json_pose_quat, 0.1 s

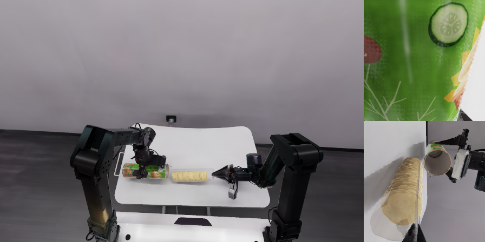R 245 -106 87, 8 97 -23, 2 23 97, 1. L 270 214 62, -12 -1 -99, -99 11 12, 69. Camera -113 57 886, 64 -1 -77, 1 -100 2
{"right": {"position": [0.245, -0.106, 0.087], "rotation": [0.026, 0.035, 0.784, 0.619], "gripper": 0.001}, "left": {"position": [0.270, 0.214, 0.062], "rotation": [0.048, 0.667, -0.743, -0.039], "gripper": 0.069}}

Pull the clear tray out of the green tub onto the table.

{"right": {"position": [0.243, -0.106, 0.083], "rotation": [0.024, 0.033, 0.784, 0.620], "gripper": 0.000}, "left": {"gripper": 0.027}}
